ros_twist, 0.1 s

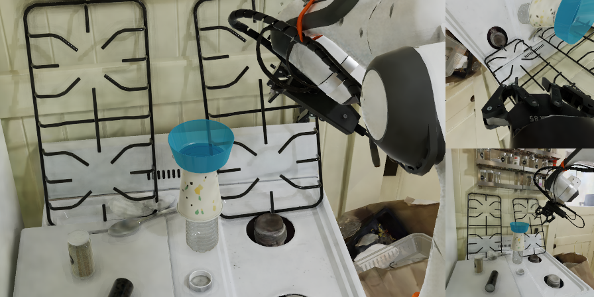R 660 -66 279, 55 24 -80, 43 74 52, 65. Camera -376 403 1006, 77 -25 -59, -31 -95 0

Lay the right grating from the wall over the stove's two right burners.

twist: {linear: {x: 0.038, y: 0.009, z: -0.019}, angular: {x: 0.06, y: -0.16, z: -0.09}}
gripper: {position: 0.065}
